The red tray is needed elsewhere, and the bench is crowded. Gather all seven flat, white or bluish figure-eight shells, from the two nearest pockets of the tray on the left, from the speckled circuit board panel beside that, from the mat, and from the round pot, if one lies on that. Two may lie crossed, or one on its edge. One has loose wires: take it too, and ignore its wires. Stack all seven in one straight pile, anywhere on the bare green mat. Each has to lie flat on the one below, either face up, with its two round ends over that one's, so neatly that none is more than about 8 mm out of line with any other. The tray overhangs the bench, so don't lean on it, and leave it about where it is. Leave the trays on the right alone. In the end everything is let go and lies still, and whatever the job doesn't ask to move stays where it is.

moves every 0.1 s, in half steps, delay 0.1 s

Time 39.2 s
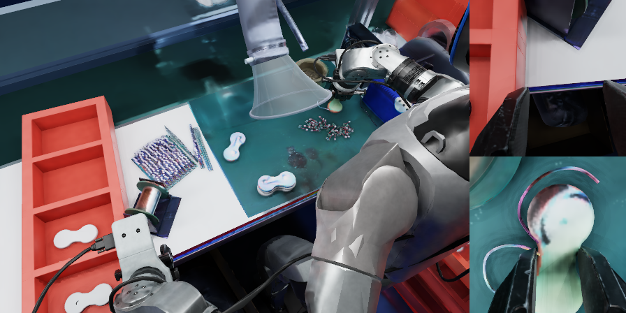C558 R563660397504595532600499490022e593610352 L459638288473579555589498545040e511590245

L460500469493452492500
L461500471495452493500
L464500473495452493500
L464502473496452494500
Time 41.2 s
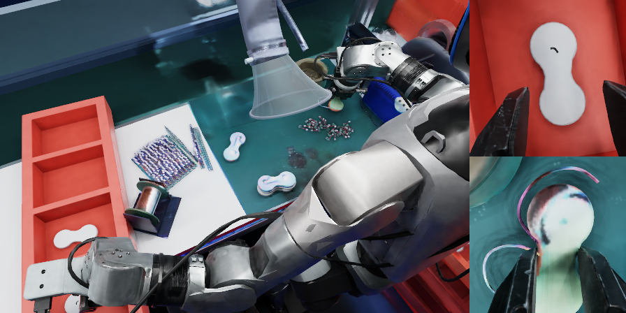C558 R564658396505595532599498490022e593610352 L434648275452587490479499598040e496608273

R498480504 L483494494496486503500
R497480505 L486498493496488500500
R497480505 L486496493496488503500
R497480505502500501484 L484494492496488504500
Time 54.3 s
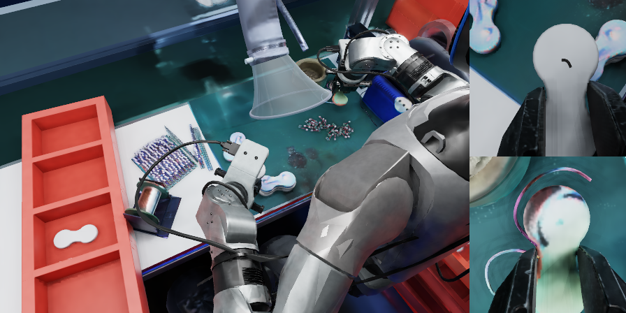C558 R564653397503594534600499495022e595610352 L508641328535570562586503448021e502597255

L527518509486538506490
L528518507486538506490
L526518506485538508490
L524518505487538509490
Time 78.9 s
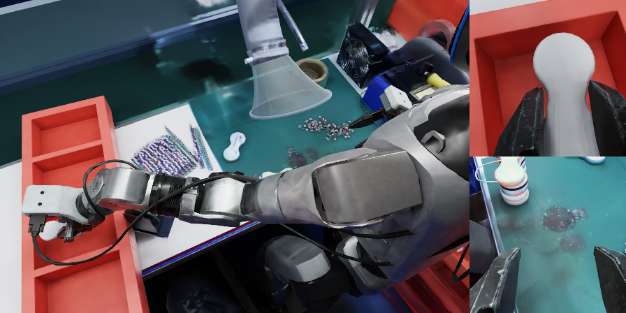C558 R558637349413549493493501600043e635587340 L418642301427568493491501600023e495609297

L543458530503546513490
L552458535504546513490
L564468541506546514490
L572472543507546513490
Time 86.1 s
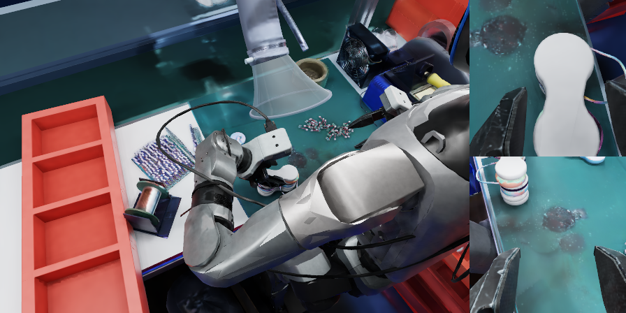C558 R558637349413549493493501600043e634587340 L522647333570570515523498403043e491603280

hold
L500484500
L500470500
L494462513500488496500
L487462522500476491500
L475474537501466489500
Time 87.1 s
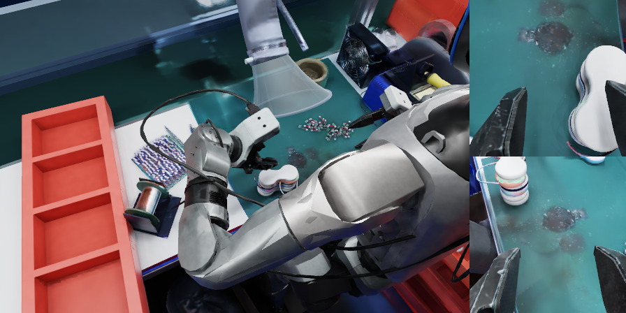C558 R558637349413549493493501600043e634587340 L514640343564566538553498415043e491602279

L461512538498456499500
L462518535497454501500
L461520534497454501500
L462522532496456503500
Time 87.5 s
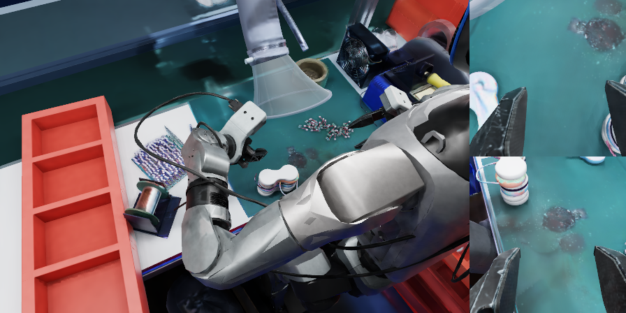C558 R558637349413549493493501600043e634587340 L508644349551567553574497433043e492605280

L463524533496458503500
L464526531496460503500
L466524528499464502500
L469520522499470502500
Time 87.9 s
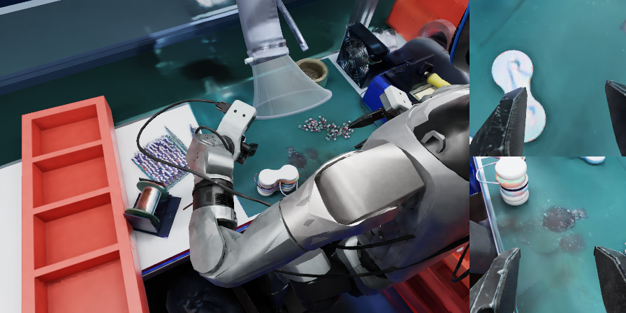C558 R558637349413549493493501600043e634587340 L503648354537569562587497451043e494608281

L475516519499476502500
L479514516498480504500
L482512513499484502500
L486510511499488502500
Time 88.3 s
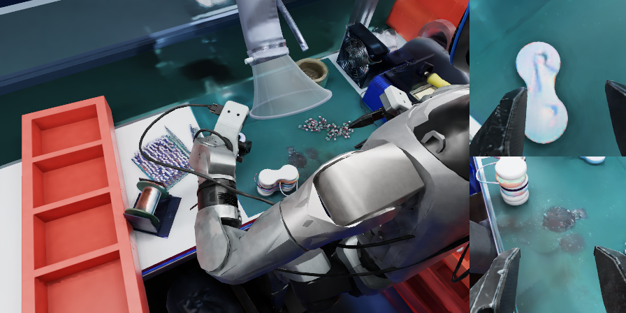C558 R558637349413549493493501600043e634587340 L500650356531570565592497460043e495610282

L486508511499488502500
L487508512501488503500
L487508512501488503500
L489506508501492503500
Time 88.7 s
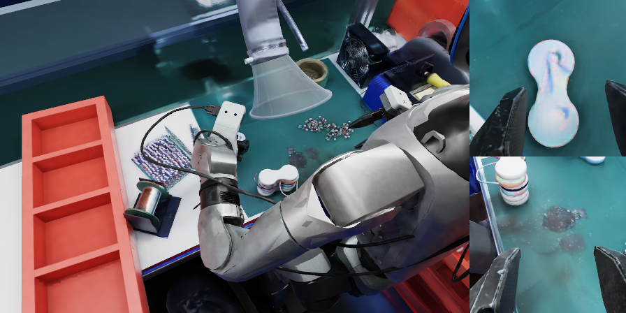C558 R558637349413549493493501600043e634587340 L499652358526570567594497466043e496611283

L491504504
L496500504
L497498505
L497498505
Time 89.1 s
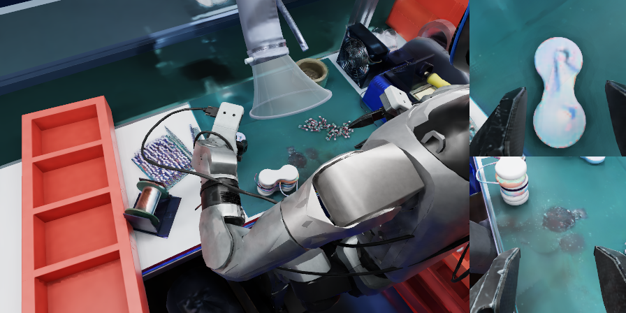C558 R558637349413549493493501600043e634587340 L498652358525570567595497468043e497611284

L497498505
hold
hold
hold
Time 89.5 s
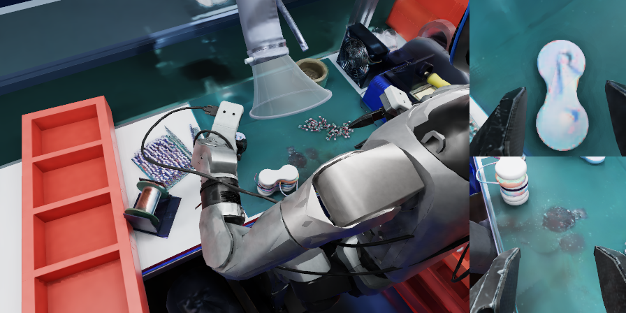C558 R558637349413549493493501600043e634587340 L498652358524570567595498468043e497612284

hold
L504512506497500501500
L504520511495500502500
L505526512492500503500
L504526506490500502500
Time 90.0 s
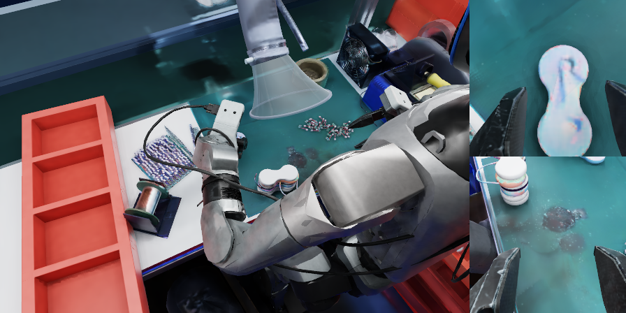C558 R558637349413549493493501600043e634587340 L498654360523571566595498468043e497612286

L502520501493500501500
L501518498
L503516499
L504514502
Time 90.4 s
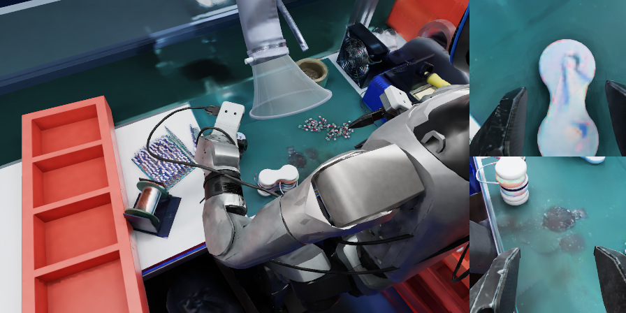C558 R558637349413549493493501600043e634587340 L498658361523573564595497469043e498613288

L502514501
L501514503
L502510501
L504506502
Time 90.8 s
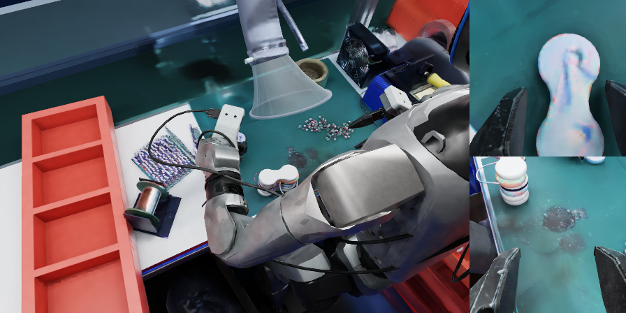C558 R558637349413549493493501600043e634587340 L498660361523573564595498469043e498613289

hold
hold
hold
hold
L503500499499502502460
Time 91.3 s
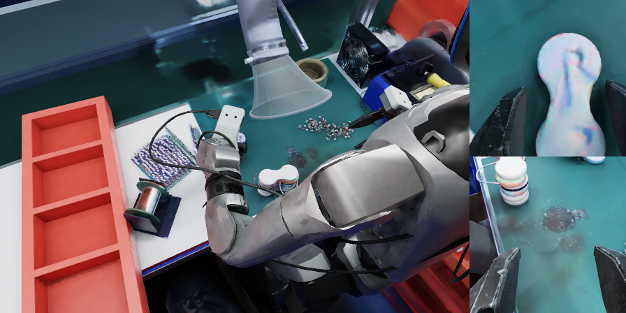C558 R558637349413549493493501600043e634587340 L498660361523573564595498469036e498614289

L501500498499500502460
L501500498497500501472
L499502497497500501475
L500502496498500499475
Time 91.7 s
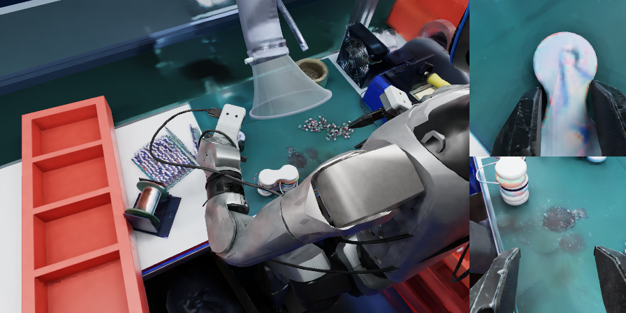C558 R558637349413549493493501600043e634587340 L499660361523573564595498468025e498613289

L500502496498500499476
L499474497
L499446497
L501452498501500498478
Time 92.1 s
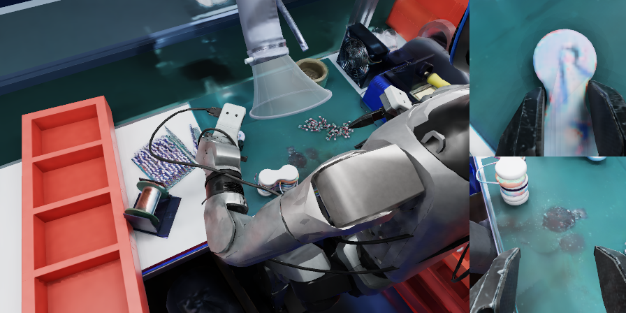C558 R558637349413549493493501600043e634587340 L498657360522575562595499469021e498613289

L504468506505500498479
L503486508505500498479
L500492504
L500494504
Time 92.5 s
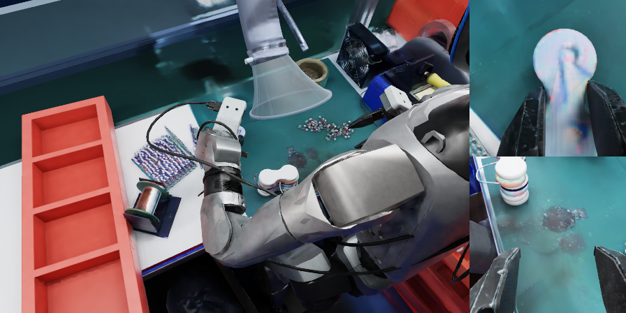C558 R558637349413549493493501600043e634587340 L498654360522574563595499468021e496612288

L500494504
L500494504
L500496504
L501496503
hold
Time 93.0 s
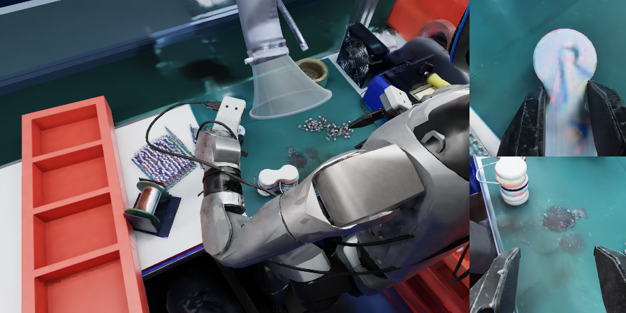C558 R558637349413549493493501600043e634587340 L498653361522574564595498468021e496612288

hold
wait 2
L504490497500510500490
L508480493501518498490
L520470479501530498490
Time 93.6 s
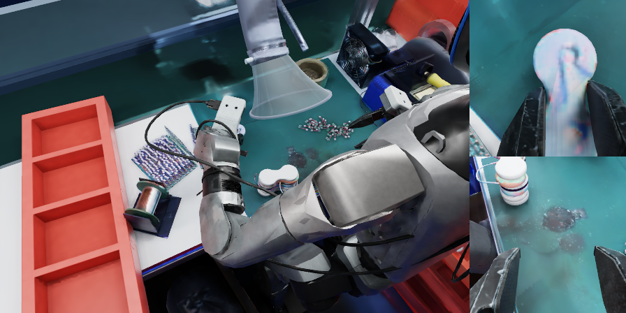C558 R558637349413549493493501600043e634587340 L499651360527573562593498462021e495610287

L535468466502538496490
L546468453503544495490
L550472449501544494490
L551472447501544494490
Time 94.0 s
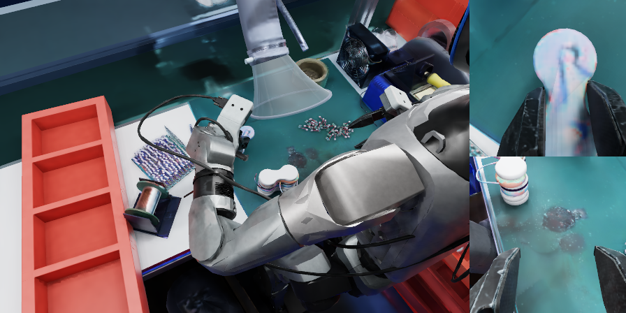C558 R558637349413549493493501600043e634587340 L506645352543572554580496440021e492605283

L550470449503544495490
L548474448502544496490
L546474449502544496490
L543480450501544498490
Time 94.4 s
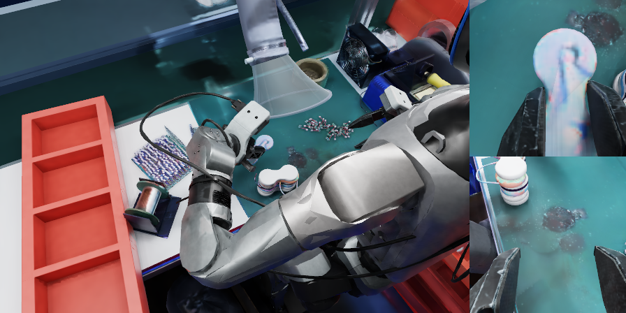C558 R558637349413549493493501600043e634587340 L513641344556571543564496423021e490602279

L542486452500542500490
L527494469499528502490
L521502470500528504490
L520506470499530506490
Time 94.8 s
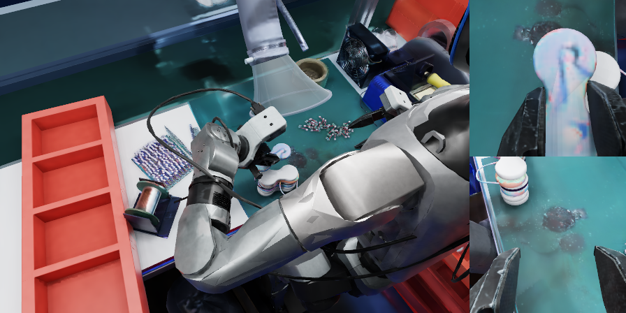C558 R558637349413549493493501600043e634587340 L519639338565570531546496411021e489599278

L514506476499526506490
L510512480499528506490
L508520484501530507490
L504522487499524506490
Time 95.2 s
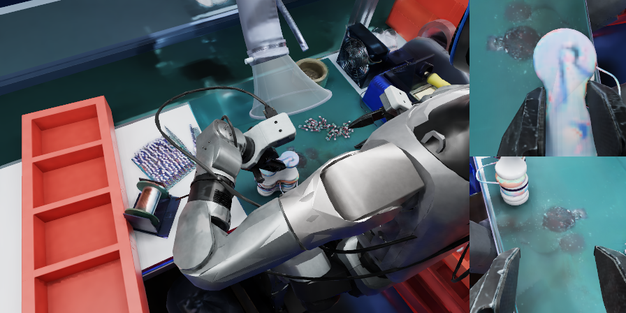C558 R558637349413549493493501600043e634587340 L522639335567572519529499404021e489599279

L501522489498512504490
L496520494
L496520498
L497520496
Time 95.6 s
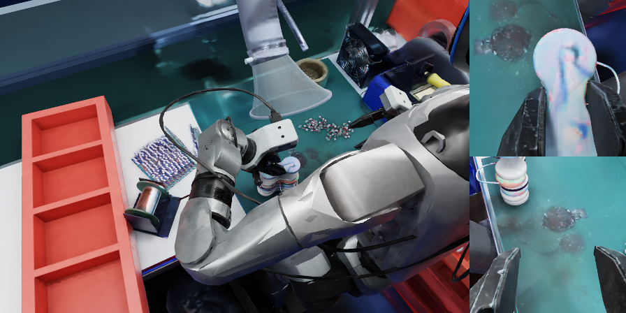C558 R558637349413549493493501600043e634587340 L523642334567573515523500403021e489601280

L497520496
L497518496
L497514496
L496510496
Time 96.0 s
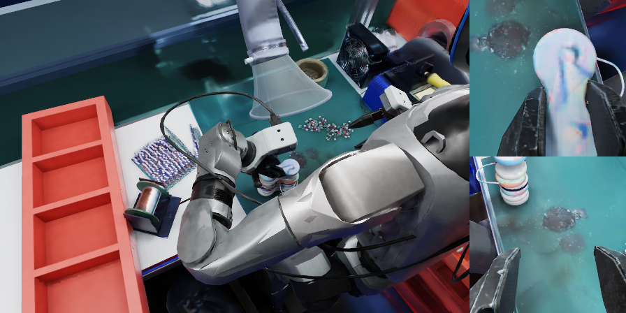C558 R558637349413549493493501600043e634587340 L522644334567573515523500403021e490601280

L497508496
L497508496
L499506497
L499504497
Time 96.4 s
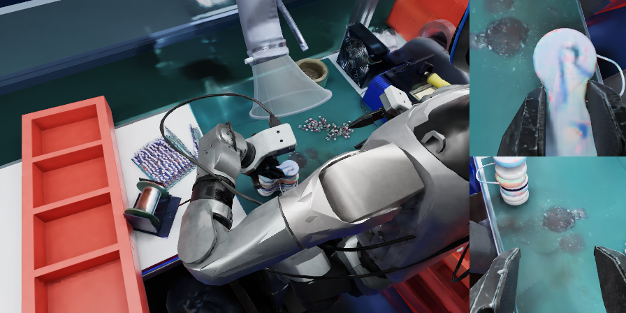C558 R558637349413549493493501600043e634587340 L522645333566573515523499403021e490602280

hold
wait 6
L500500500500500500524
L500500500500500500524
L500500500500500500518
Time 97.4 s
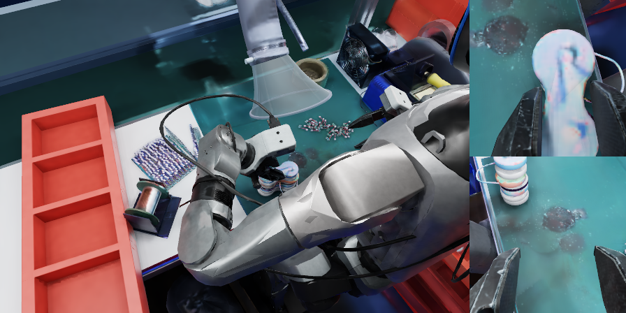C558 R558637349413549493493501600043e634587340 L522645333566573515523499403041e490602280

hold
hold
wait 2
L500486500
L500472500
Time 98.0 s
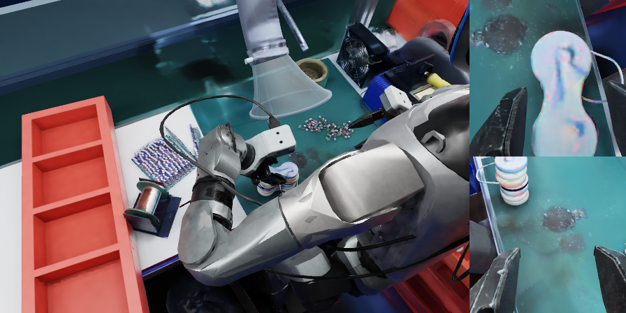C558 R558637349413549493493501600043e634587340 L522645333566574515524498403043e490601280

L478450496
L455438491
L448420492
L453408495
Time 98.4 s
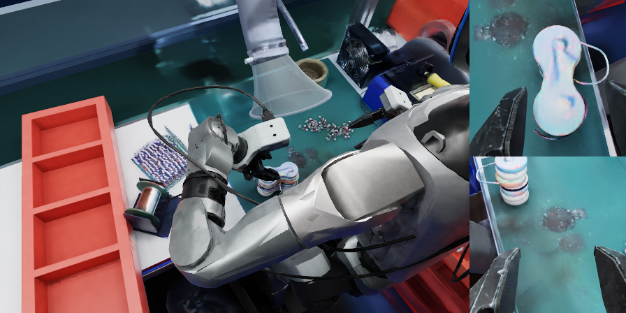C558 R558637349413549493493501600043e634587340 L516636331565574514523498403043e488596278

L472434497
L490466502e492470498
L498488504e496482500
L499494502
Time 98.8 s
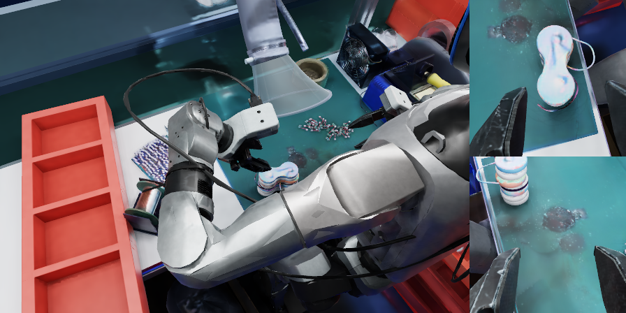C558 R558637349413549493493501600043e634587340 L512628331566574514523498403043e486590277

L499496502
L496496503
L496496503
L499498502
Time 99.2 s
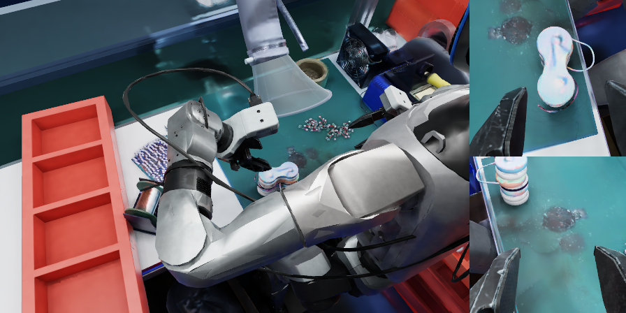C558 R558637349413549493493501600043e634587340 L512628331567573515523498403043e486589277

L499498502
hold
hold
hold
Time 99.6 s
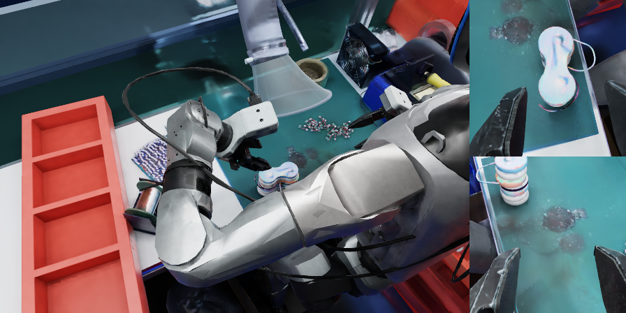C558 R558637349413549493493501600043e634587340 L512628331567573515523499403043e486589277

hold
hold
hold
hold
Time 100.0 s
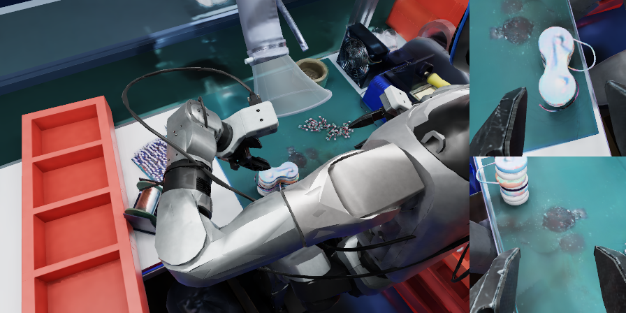C558 R558637349413549493493501600043e634587340 L512628331567573515523499403043e486589277

hold
hold
hold
hold
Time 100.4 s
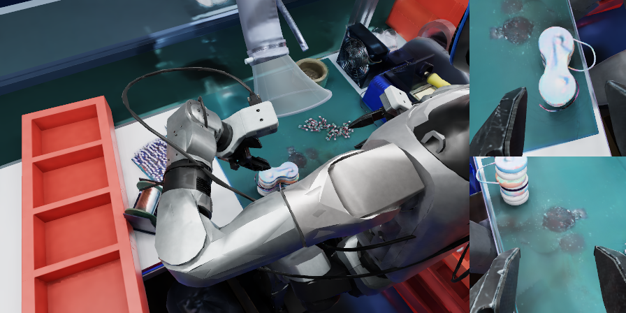C558 R558637349413549493493501600043e634587340 L512628331566573515523499403043e486589277

done
